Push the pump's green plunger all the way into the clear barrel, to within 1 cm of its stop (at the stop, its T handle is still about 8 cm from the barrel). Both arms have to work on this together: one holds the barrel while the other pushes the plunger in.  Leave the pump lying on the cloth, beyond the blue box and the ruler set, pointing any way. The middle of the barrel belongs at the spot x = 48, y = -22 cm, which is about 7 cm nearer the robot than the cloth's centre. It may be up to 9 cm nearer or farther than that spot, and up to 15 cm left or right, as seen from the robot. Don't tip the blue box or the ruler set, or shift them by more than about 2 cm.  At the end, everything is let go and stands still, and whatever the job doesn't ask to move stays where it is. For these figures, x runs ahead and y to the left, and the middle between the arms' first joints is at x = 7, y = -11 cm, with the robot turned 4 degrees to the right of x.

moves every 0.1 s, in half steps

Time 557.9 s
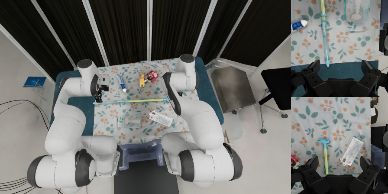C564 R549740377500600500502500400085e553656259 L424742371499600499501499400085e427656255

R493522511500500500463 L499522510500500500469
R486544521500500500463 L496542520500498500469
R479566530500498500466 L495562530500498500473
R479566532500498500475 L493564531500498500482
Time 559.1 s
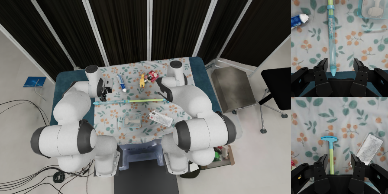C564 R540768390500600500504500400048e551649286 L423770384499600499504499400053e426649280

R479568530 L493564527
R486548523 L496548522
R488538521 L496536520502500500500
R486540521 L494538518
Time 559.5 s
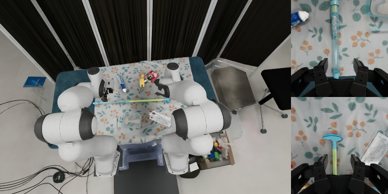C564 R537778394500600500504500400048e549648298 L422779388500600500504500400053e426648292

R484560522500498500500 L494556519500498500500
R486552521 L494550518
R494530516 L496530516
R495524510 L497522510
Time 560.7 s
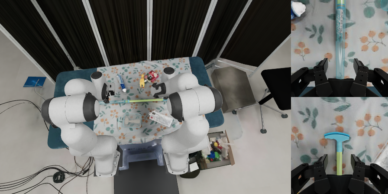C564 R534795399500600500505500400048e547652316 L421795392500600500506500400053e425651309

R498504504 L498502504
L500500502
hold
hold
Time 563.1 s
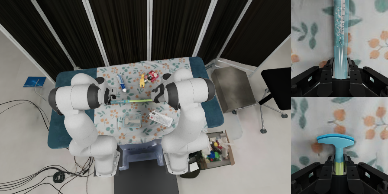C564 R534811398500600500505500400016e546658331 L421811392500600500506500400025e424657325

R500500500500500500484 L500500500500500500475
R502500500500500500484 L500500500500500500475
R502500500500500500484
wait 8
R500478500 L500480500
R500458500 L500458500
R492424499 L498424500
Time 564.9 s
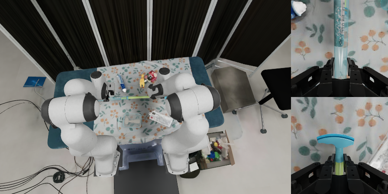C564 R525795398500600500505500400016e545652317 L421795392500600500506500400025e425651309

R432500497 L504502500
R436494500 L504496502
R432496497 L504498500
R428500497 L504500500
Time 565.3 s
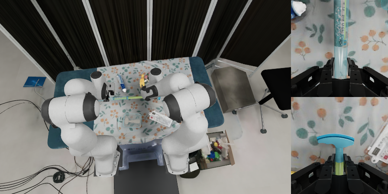C564 R512795397500600500505500400016e542653318 L421794392500600500506500400025e425651309

R430498499
R432498497 L504500500
R430500497 L504500500
R432500497
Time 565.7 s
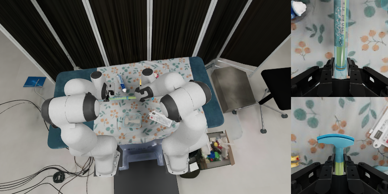C564 R499794396500600500505500400016e539654320 L421794392500600500506500400025e425651309

R432500497
R434500497
R442500498
R448500499
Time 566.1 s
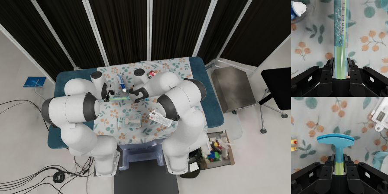C564 R486794396500600500505500400016e536655323 L421794392500600500506500400025e425651309

R458500498
R474500499
R480500500
R478500500
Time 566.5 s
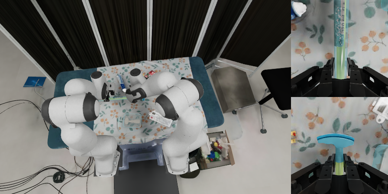C564 R481794396500600500505500400016e534656324 L421794392500600500506500400025e425651309

R476500498
R480500498
R484500498
R482500500
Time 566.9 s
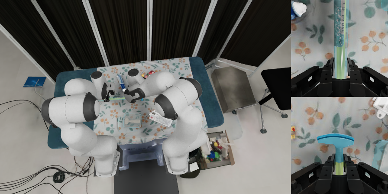C564 R478794396500600500505500400016e533657325 L421794392500600500506500400025e425651309

R478500498
R484502498
R490502499
R492500499
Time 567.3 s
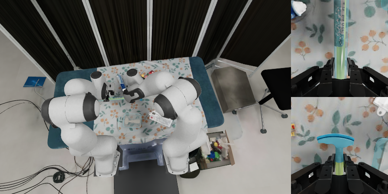C564 R477794395500600500505499400016e533657325 L421794392500600500506500400025e425651309

R492500499
R492500499
R492500499
R492500499
R492500499
R492500499
R516500500 L528500501
R542500500 L552500501
R564500500 L576500502
R564500500 L576500502
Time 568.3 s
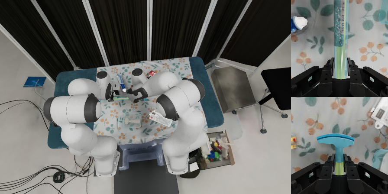C564 R487794396501600499505499400016e536655323 L431794392500600500506500400025e427651309

R560500502 L570500503
R534498501 L544500502
R536498502 L546500503
R544498500 L554500501
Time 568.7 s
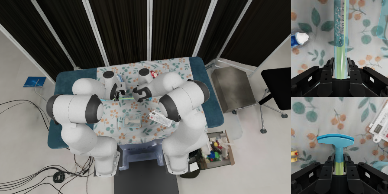C564 R498794396501600499505499400016e539654320 L442794393500600500506500400025e429651310

R568498501 L578500502
R540498500 L550500503
R530498501 L540500502
R538500502 L548500503
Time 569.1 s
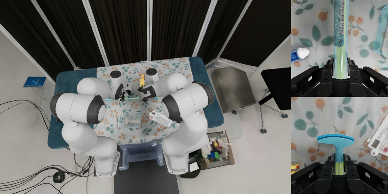C564 R509794396500600499505499400016e542653318 L453794393500600500506500400025e431652311

R568500503 L578500504
R544498502 L554500503
R532498501 L540500504
R540498502 L548500503
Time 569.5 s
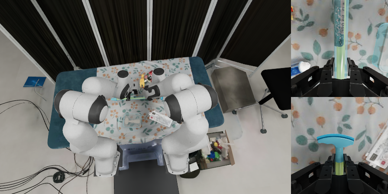C564 R520794397500600499505499400016e544652316 L464794393500600500506500400025e434653313

R568498501 L576500504
R544498502 L554502503
R532498503 L540502504
R540498504 L548502505
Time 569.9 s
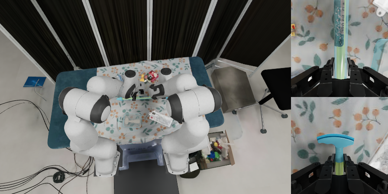C564 R532794397500600499505499400016e547651315 L476794394500600500506500400025e437654316

R568498503 L576502504
R544498502 L552502503
R532500503 L540504504
R540502504 L548506505
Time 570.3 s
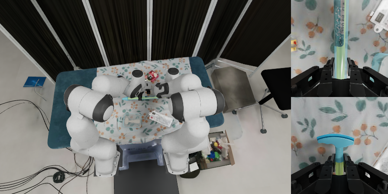C564 R543794397500600499505499400016e549651314 L487794394500600500506500400025e440655319

R570506503 L576508506
R544504502 L552506505
R518524506 L523526506
R507540507 L514542505
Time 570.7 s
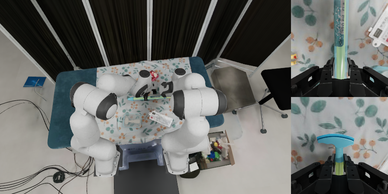C564 R553797397500600499505499400016e551652316 L497797394500600500506500400025e443658323

R522550504 L528552505
R522538504 L529540507
R505514507 L511516507
R495514506 L501516506
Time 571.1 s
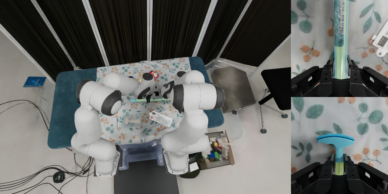C564 R557804397500600499505499400016e552654324 L501804394500600500506500400025e447662329

R492518503 L500522504
R494524503 L500526504
R491518505 L499520506
R491512505 L497514506
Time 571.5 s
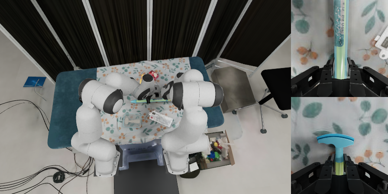C564 R557808397500600499505499400016e552656328 L501808394500600500506500400025e448664331

R492512503 L498514504
R494516503 L500518504
R494514503 L500516504
R493506505 L499508506
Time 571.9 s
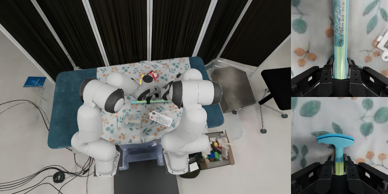C564 R557811397500600499505499400016e552657330 L501811394500600500506500400025e449665333

R494500503 L499502506
R494500503 L500502504
R492500503 L498502504
R492500503 L498502504
R492500503 L498502504
R492500503 L498502504
R492500501 L498502504
R494500501
R496500500
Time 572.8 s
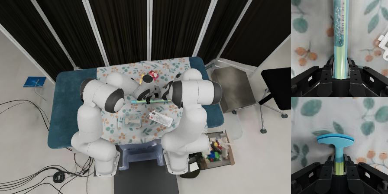C564 R557811397500600500505500400016e552657330 L501811394500600500506500400025e449665333

R496494500500500500532 L502496500500500500529
R496488500500500500532 L502490500500500500529
R496474500500500500532 L502476500500500500529
R500466498500498500523 L496466500500500500521
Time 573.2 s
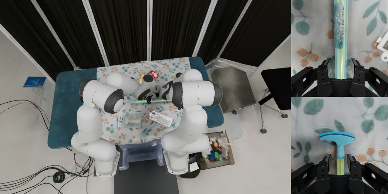C564 R556808398500600500505500400037e552656326 L502808395500600500506500400046e448664331

R504442496500498500515 L492442499498500500512
R505422494500500500506 L492424497
R505398494 L492400497
R505392492 L492390497
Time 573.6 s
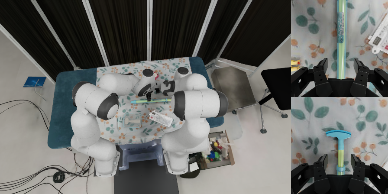C564 R555791398499600501505501400048e552651312 L502791395500600500506500400054e444658322

R507412493 L492410495
R507432495 L492434497
R506472497 L494474499
R504494498 L496494500
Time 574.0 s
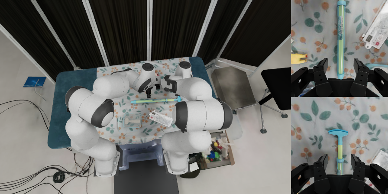C564 R555779398499600501505501400048e552649301 L502779395500600500506500400054e441654314

R504506498 L496504500
R506502499 L496502500
R506500499 L494500501
R504500498 L494500501
R504500498 L496500502
R504500498 L496500500
R506500499
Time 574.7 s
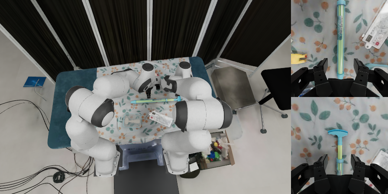C564 R556779398499600500505500400048e552649302 L502780394500600500506500400054e441654314

R506500499 L496500500
R504500498 L496500502
L496500502
L496500500
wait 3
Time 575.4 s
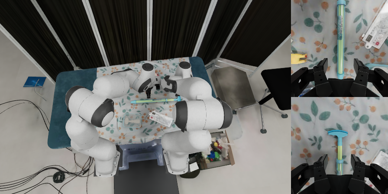C564 R556779398500600500505500400048e552649301 L501780394500600500506500400054e441654314

hold
hold
hold
hold
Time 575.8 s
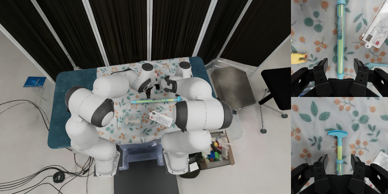C564 R556779398500600500505500400048e552649301 L501780394500600500506500400054e441654314

hold
hold
hold
hold
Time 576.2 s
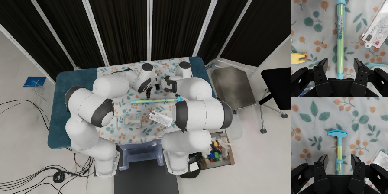C564 R556779398500600500505500400048e552649301 L501780394500600500506500400054e441654314

hold
hold
hold
hold
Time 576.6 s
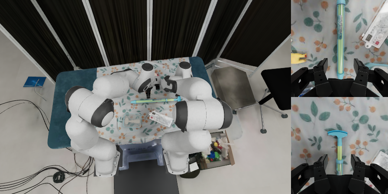C564 R556779398500600500505500400048e552649301 L501780394500600500506500400054e441654314

hold
hold
hold
hold
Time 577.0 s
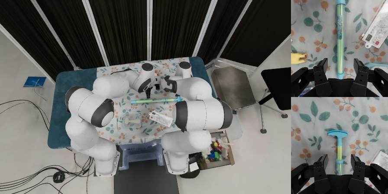C564 R556779398500600500505500400048e552649301 L501780394500600500506500400054e441654314

done
